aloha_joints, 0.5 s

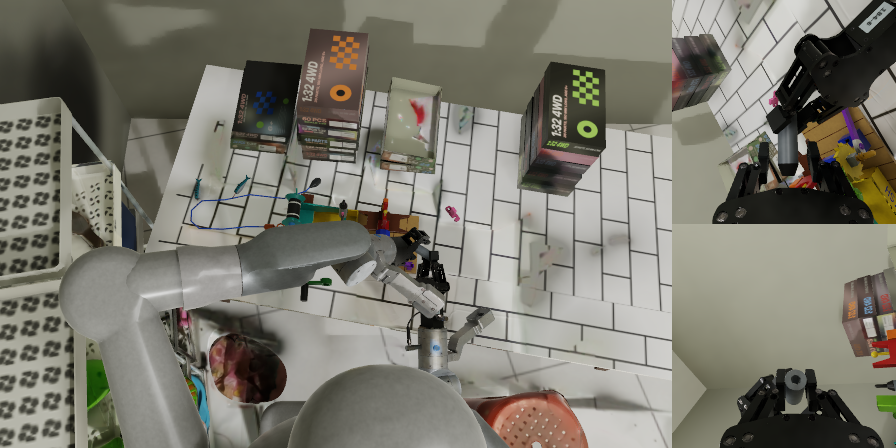R joints -17 25 -35 -111 127 -24 39, 420 -140 213, 94 5 34, 29 40 -87, 17. L joints -106 20 108 -102 -25 21 -33, 433 -111 232, 33 -56 -76, -52 57 -64, 35. Camera 68 54 1236, 38 -1 -93, 2 -100 2
[-1.847, 0.349, 1.881, -1.776, -0.437, 0.363, -0.581, 0.51, -0.291, 0.444, -0.602, -1.935, 2.217, -0.423, 0.685, 0.25]

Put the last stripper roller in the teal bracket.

[-1.844, 0.345, 1.885, -1.773, -0.429, 0.357, -0.575, 0.07, -0.292, 0.444, -0.602, -1.935, 2.216, -0.423, 0.685, 0.05]
